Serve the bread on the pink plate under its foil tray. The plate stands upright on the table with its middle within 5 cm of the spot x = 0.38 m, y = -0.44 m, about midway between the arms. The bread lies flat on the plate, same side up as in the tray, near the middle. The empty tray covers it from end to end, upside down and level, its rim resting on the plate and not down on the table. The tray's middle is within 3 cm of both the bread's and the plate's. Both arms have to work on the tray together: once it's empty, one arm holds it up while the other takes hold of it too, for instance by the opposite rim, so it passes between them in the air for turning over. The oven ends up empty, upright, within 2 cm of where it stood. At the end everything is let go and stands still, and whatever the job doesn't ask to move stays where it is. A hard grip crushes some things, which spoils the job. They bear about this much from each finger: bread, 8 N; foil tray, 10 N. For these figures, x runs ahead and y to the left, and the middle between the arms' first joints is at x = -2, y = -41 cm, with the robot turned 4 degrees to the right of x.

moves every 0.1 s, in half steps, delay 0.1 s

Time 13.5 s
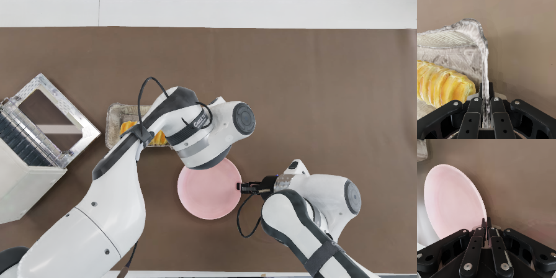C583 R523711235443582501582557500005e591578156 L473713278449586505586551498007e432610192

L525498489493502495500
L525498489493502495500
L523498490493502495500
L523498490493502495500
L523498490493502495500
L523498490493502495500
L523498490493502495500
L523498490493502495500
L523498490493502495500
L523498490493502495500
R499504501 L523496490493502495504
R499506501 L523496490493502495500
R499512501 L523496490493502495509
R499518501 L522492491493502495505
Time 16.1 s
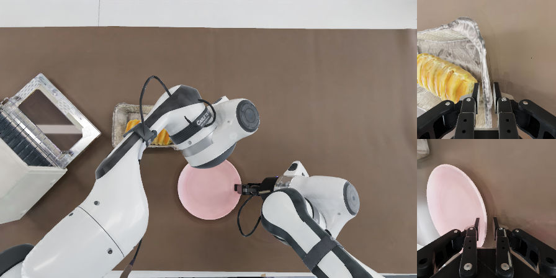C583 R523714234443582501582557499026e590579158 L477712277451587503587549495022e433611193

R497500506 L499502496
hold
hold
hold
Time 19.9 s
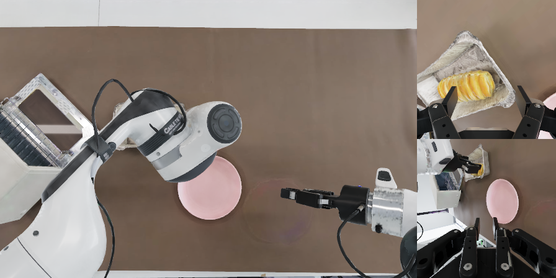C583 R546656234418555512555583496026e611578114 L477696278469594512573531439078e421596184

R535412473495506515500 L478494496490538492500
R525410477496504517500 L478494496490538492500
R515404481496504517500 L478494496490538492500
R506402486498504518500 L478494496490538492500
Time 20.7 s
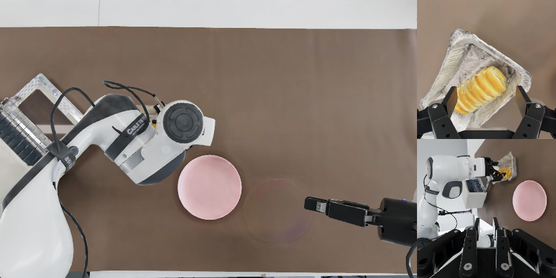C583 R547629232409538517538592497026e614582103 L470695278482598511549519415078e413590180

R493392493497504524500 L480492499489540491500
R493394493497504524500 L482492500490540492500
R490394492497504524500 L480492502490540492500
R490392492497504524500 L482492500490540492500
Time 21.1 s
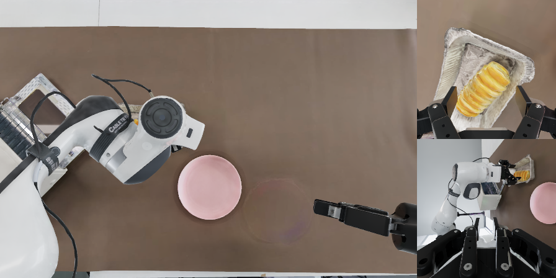C583 R546614232406528520528596498026e615584100 L467695278487599509534513407078e410589179

R490394492497504524500 L482492500490538492500
R492400491499502523500 L483492502490536492500
R493412493499502520500 L484490501492534491500
R495426494496502517500 L489490502493530493500
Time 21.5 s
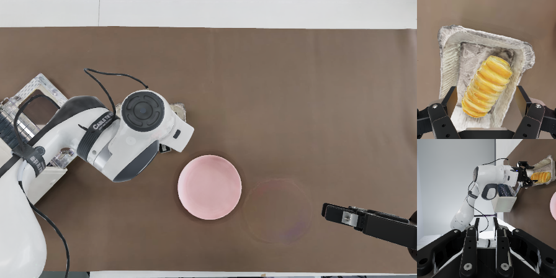C583 R544601232404517522518598499026e617585098 L464695278492600506519507402078e408588179

R497438494496502514500 L490490501495526494500
R499448496495502512500 L493492501496524496500
R499462496495502510500 L499492501497518497500
R499468496495502507500 L496492501497520494500
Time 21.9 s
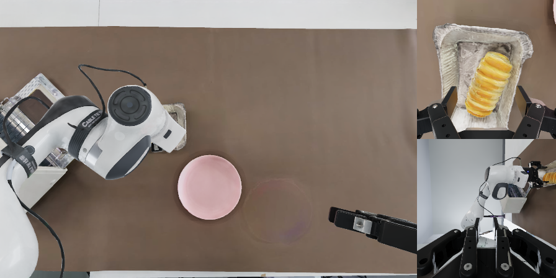C583 R543595232403513523513599500026e617585097 L463695278494600504511505401078e406588179

R500470497495502507500 L496490501496522493500
R500470497495502507500 L491490502495524494500
R500470497495502507500 L490490504495524494500
R499470499495502507500 L491490502495522494500
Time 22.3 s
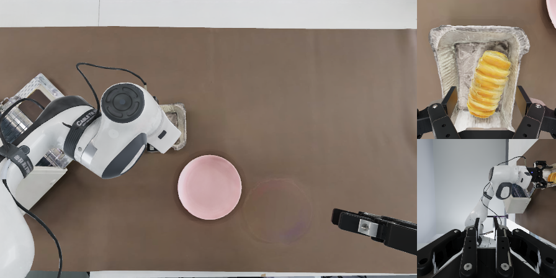C583 R543591232403510523510599500026e617585097 L462695278497600502502502400078e405588179

R500476497494502505500 L491490502495522494500
R500482497496502504500 L490490501495524494500
R501488499494502503500 L494492500496518496500
R501490499 L497492500496514498500
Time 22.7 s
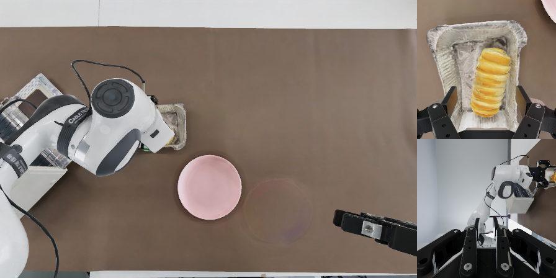C583 R543590232403509523509600500026e618586097 L460695278500600501494501400078e404588179

R501490499 L501492499497510500500
R501490499 L501492499497508500500
R501490499 L501492499497506500500
R501494499 L500492500497506500500
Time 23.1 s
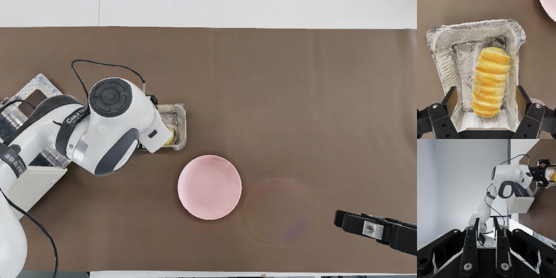C583 R543589232403509523509600498026e618586097 L460695278500600501493501400078e404588179

L500492500
L500492500
L500492503
L501492504
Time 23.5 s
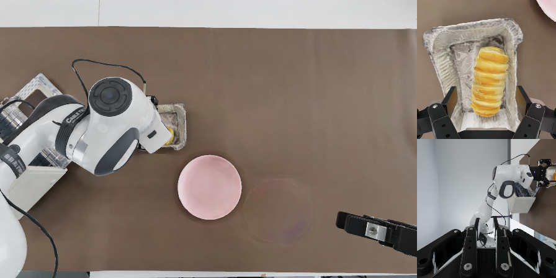C583 R543588231403509524508600498026e618586096 L460694277500600500490500400078e404588179

L501496504
hold
hold
hold
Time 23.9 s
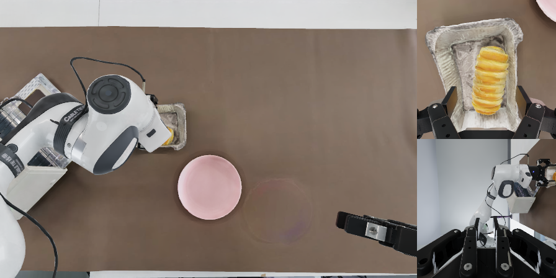C583 R543589231403509524508600498026e618586096 L460694278500600500490500400078e404588179

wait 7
L490514501
L480526502
L466546504
L453562505
L461572508
L471576507
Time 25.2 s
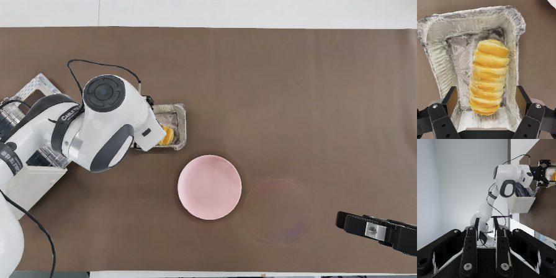C583 R543589231403509524508600497026e618586096 L454701278500600497492497400078e402589181

L487568506
L493558507507502502500
L494548508508502503500
L492542510507502505500
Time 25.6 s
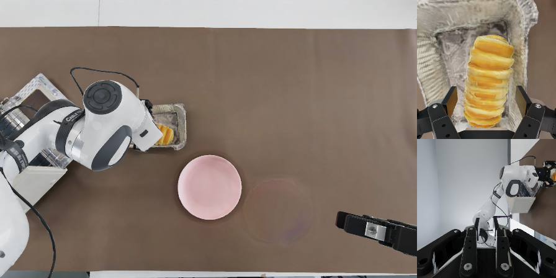C583 R543589231403509524508600497026e618586096 L454710277503600496492497400078e401591184

L491530511508502506500
L492528512508502506500
L492526512510502508500
L492524512510502508500
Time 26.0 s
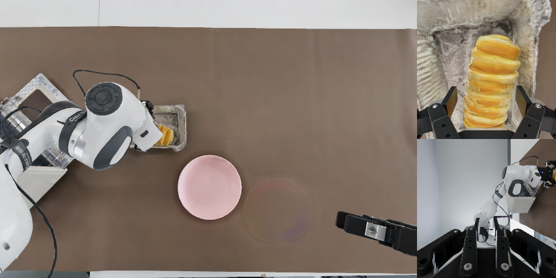C583 R543589231403509524508600497026e618586096 L454712278503600496492497400078e401592186

L494526514508502506500
L494526514508502506500
L494526514507502507500
L495526515507502507500
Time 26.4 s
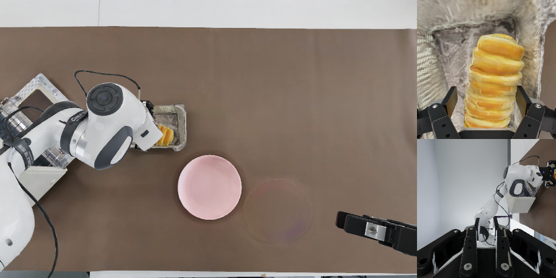C583 R543589231403509524508600497026e618586096 L454714278503600496492497400078e401593187

L495524518507502507500
L495520518508502506500
L495518518508500506500
L496516517508500506500
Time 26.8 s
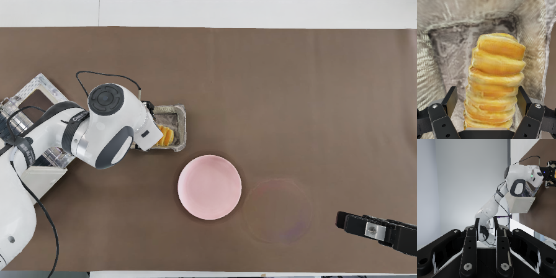C583 R543589231403509524508600498026e618586096 L453715278503600496492497400078e401594187

L496514517508502506500
L496514517510502508500
L496514517510502508500
L498512513505500506500
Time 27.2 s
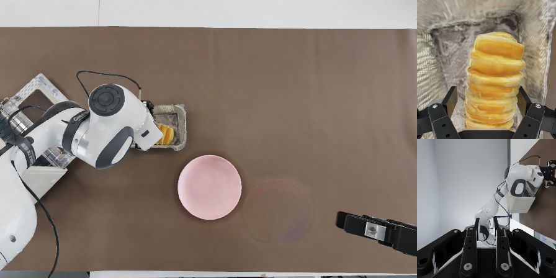C583 R543589231403509524508600498026e618586096 L453716279502600498491498400078e401594187

L500508508
L498502504
L498500504
L500500503500500500483
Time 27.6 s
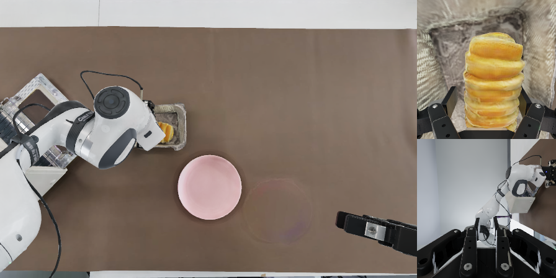C583 R543589231403509524509600498026e618586096 L453717280500600500491500400078e402594188

L499500501500500500483
L499500501500500500483
hold
hold
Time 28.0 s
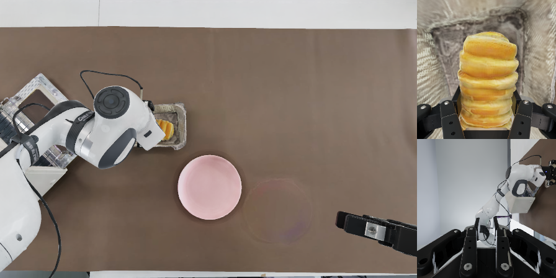C583 R543589231403509524509600498026e618586096 L453717280500600500491500400061e402594188

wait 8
L500494500
L500486500
L500462500
L500438500
L500408497
L499382490
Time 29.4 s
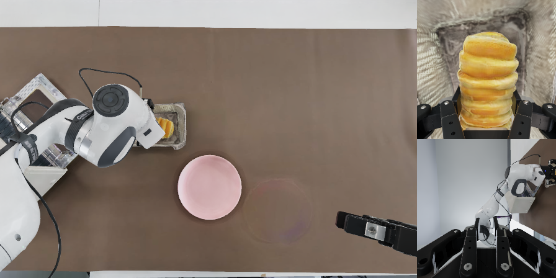C583 R543589231403509524509600498026e618586096 L453712283499600501492501400061e402593186

L500380482
L503388476
L503420473
L504450472496502496500
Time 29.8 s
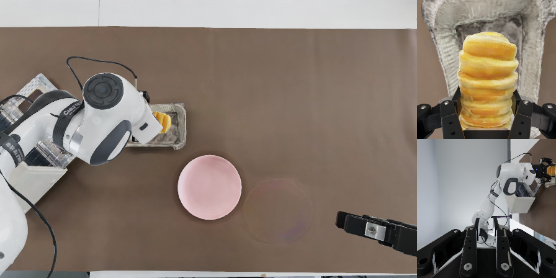C583 R543589231403509524509600498026e618586096 L452700284498600502493502400061e402591183

L506472473495502494500
L506482473495504494500
L506482473493504495500
L506482473493504495500
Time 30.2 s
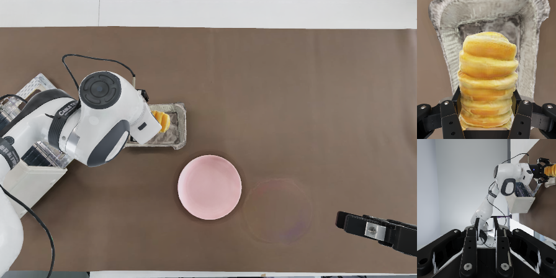C583 R543589231403509524509600498026e618586096 L453699283498600502492502400061e402590182

L503482476495502494500
L501482483
L496488487
L495494491
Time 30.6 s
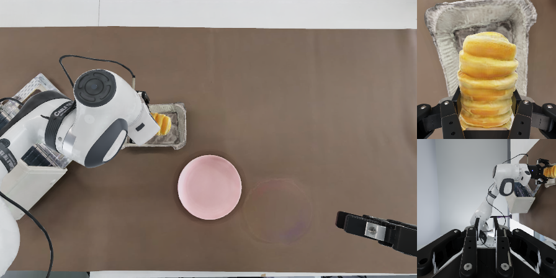C583 R543589231403509524509600498026e618586096 L453697281501600500491500400061e402589180

L497500494
L500504497
L501504501
L503504503
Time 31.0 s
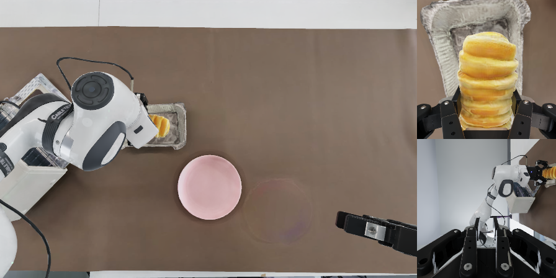C583 R543589231403509524509600498026e618586096 L453696280500600500491500400061e402588179

L503502506
L503502506
L503502506
L503502506
L503502506
L503502506
L515502492
L526502482
L547502460
L564502442
L569500430
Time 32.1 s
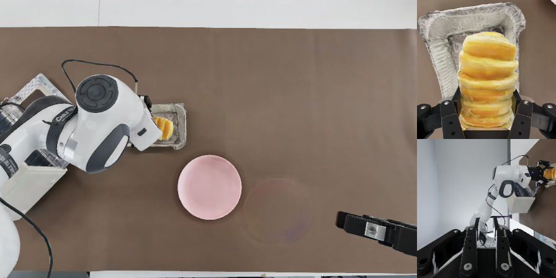C583 R543589231403509524509600498026e618586096 L458697277502600499490499401061e403587178

L571498423
L566494421504498504500
L562494422504498504500
L543494440504496504500
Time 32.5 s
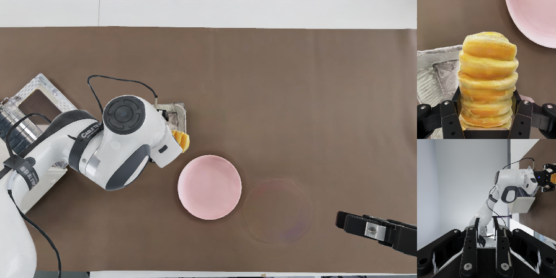C583 R543589231403509524509600498026e618586096 L470698266502600499489499401061e406586175

L544494441503496503500
L546496440503496503500
L556496433
L545496446503496503500
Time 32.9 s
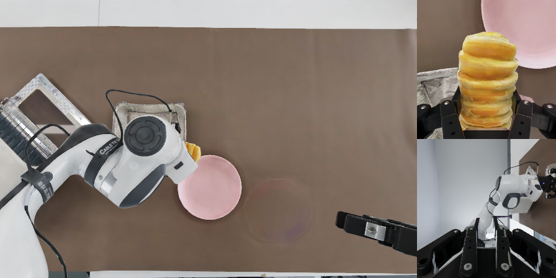C583 R543589231403509524509600498026e618586096 L479698257501600498488498401061e409584172

L548496443503496503500
L551496440504496502500
L559496434504496502500
L545496446504496502500
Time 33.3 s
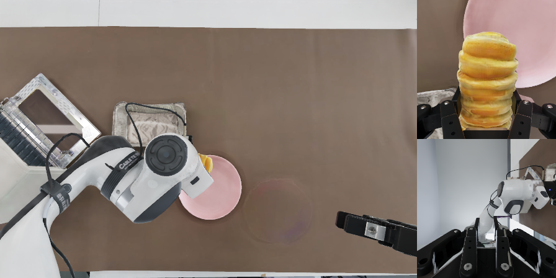C583 R543589231403509524509600498026e618586096 L487698250501600498488498401061e411584170

L544504444504496502500
L544514444504496502500
L545520446503496503500
L545536446503496503500
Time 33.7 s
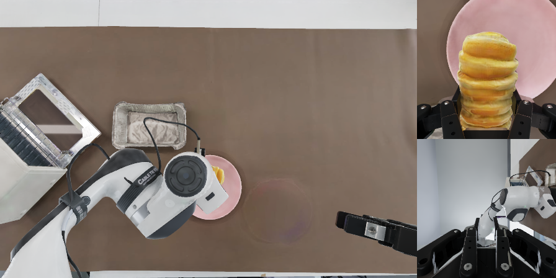C583 R543589231403509524509600498026e618586096 L495700240501600498489498401061e413584169

L546552450504496504500
L537550467506498503500
L525562483506498503500
L516572497
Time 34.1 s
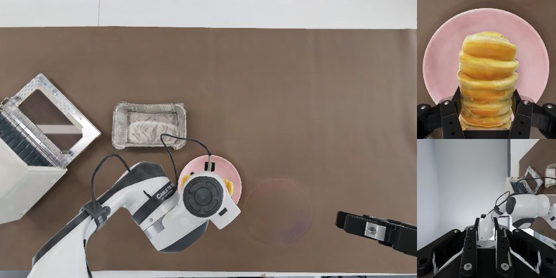C583 R543589231403509524509600498026e618586096 L501706233502600498490498401061e415585170

L508568506506500503500
L505562509
L505546509
L504532510506500503500
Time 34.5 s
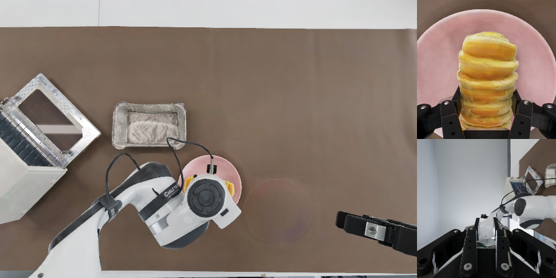C583 R543589231403509524509600498026e618586096 L501714233502600497490497401061e416587174

L502518509507500505500
L502510509507500505500
L502508509507500505517
L502508509507500505517
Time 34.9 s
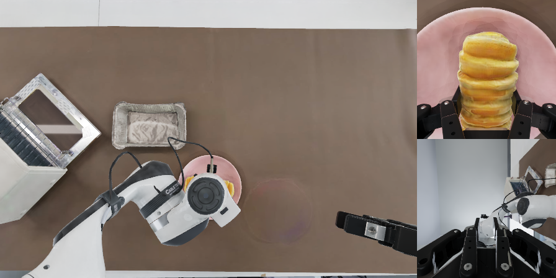C583 R543589231403509524509600498026e618586096 L501715233502600497490497401061e417588175

L502508509507500505516
L504506507506500503500
L504506504
L504504504
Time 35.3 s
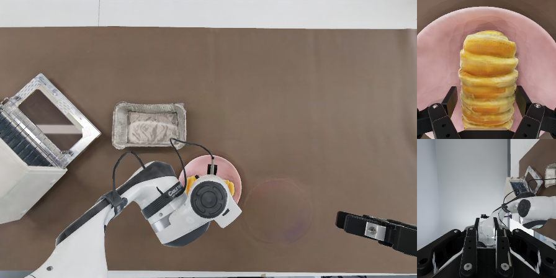C583 R543589231403509524509600498026e618586096 L501716233500600500490500401078e417588175

L501504504
L501502504
L503500503
L503498503
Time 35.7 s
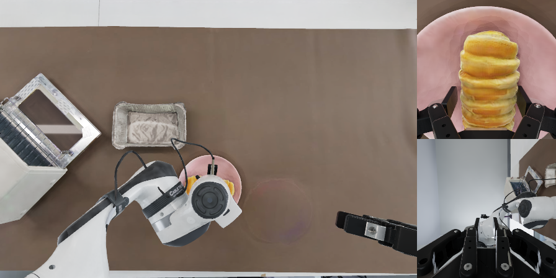C583 R543589231403509524509600498026e618586096 L501716234500600500490500401078e417588175

hold
L500486500
L499476499
L499448499
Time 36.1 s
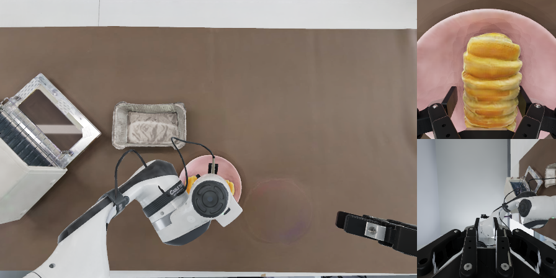C583 R543589231403509524509600498026e618586096 L502715235501600501490501400078e417588175

L496420496
L489408499500492506500
L480402502501484507500
L471420510502470509500
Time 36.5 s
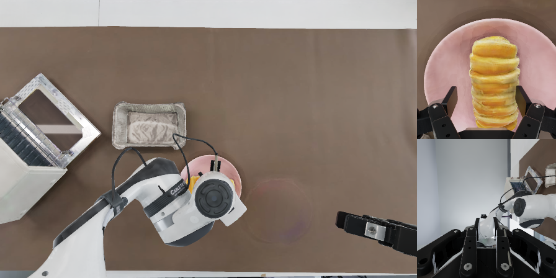C583 R543589231403509524509600498026e618586096 L503705238499600504494503400078e417587173

L468440515505460509500
L466460522507452510500
L466470531508450512500
L467472535509450513500
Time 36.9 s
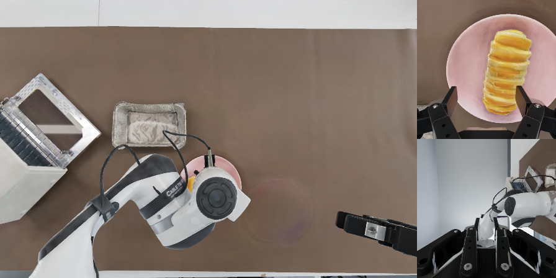C583 R543589231403509524509600498026e618586096 L499700243494600507518508402078e417585170

L471472537511450515500
L473474538509450516500
L477476540508450515500
L478480541508452515500
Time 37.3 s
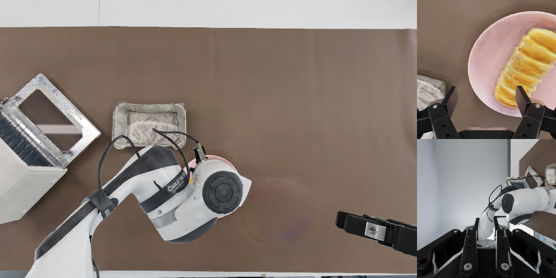C583 R543589231403509524509600498026e618586096 L495696250485598511542516411078e418587172

L479482543509452513500
L481484544509450513460
L482486543509450513460
L485492543509450513460
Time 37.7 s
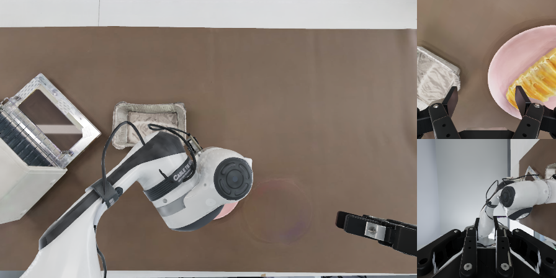C583 R543589231403509524509600498026e618586096 L492694257477597512560524424061e421589175

L488500543508450515461
L489506542506450513476
L492510542506450513485
L494512544508452512500
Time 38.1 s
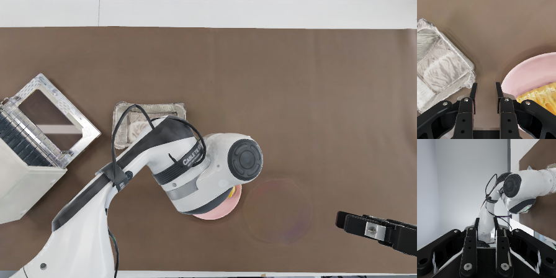C583 R543589231403509524509600498026e618586096 L489695265468594510578533446022e425595181

L492512545509452513500
L494510544509450513500
L494508544509450513500
L495508542508452512500
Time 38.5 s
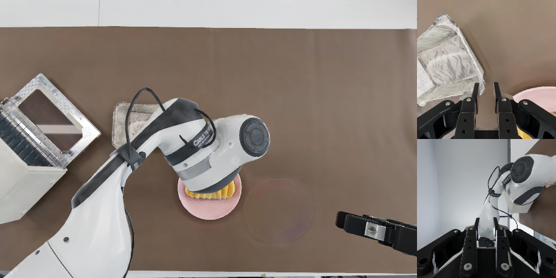C583 R543589231403509524509600498026e618586096 L486697272460591507587540470022e430603186

L497506538508456512500
L498504531505466509500
L500500524502470509500
L500498518501476507500
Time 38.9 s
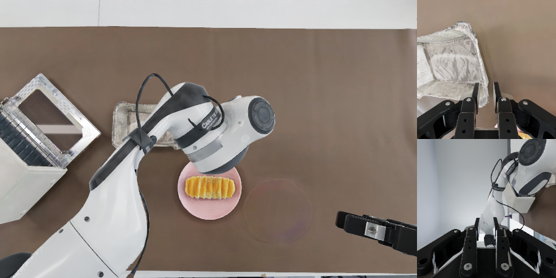C583 R543589231403509524509600498026e618586096 L485699278455589503588545489022e435611191

L501496516501478507500
L504496513501480504500
L504494507501484504500
L503494506500484503500
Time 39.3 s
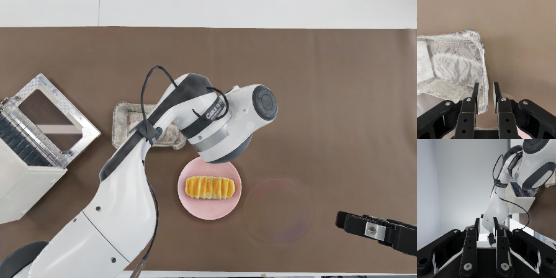C583 R543589231403509524509600498026e618586096 L485700281453588501588547499022e438617193

L501494504498484504500
L501494501498488504500
L504494499497492503500
L507494493
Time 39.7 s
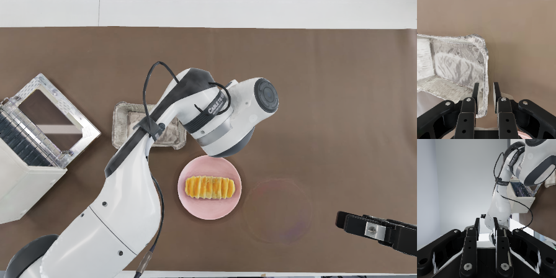C583 R543589231403509524509600498026e618586096 L484700283451587500587549504022e440620195

L506492489
L505490488
L502488487
L502490490
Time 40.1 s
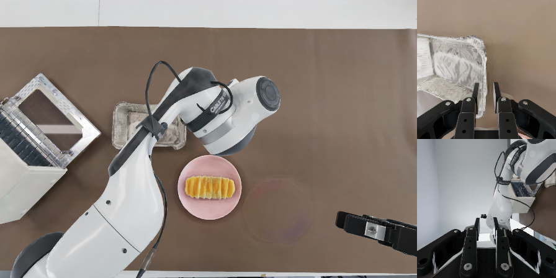C583 R543589231403509524509600498026e618586096 L485700282450587499587550505022e441622195

L503494492
L502500493
L502502496
L502504496
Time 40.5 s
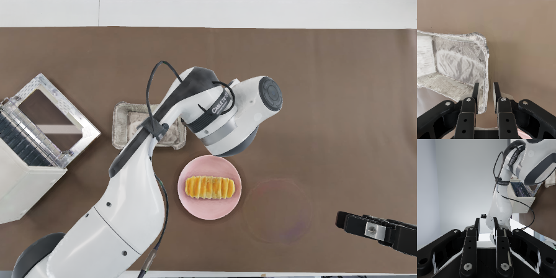C583 R543589231403509524509600498026e618586096 L485699282450587498586550505022e441622195

L502504496
L502502496
hold
hold
hold
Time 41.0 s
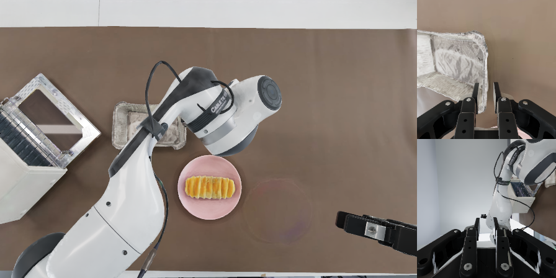C583 R543589231403509524509600498026e618586096 L485699281451587497587550504022e441622195

hold
L494510500
L489520499
L477540499
L468560497
L459574496
